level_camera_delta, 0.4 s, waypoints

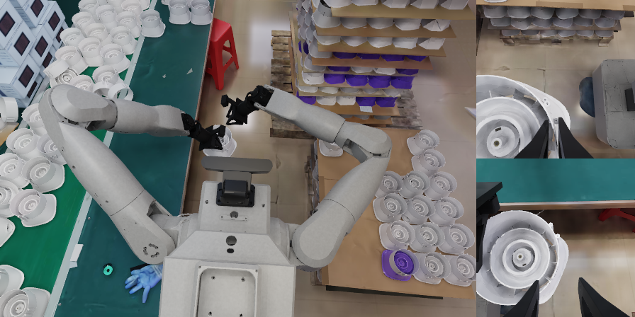R -33 1019 760, -64 77 3, 7 1 100, 34. L -70 1074 653, 64 76 -4, -6 -1 -100, 8. Camera 1496, 1 87 49, 100 -1 0

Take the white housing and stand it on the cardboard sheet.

R501496502501502501501 L500500502502500501492
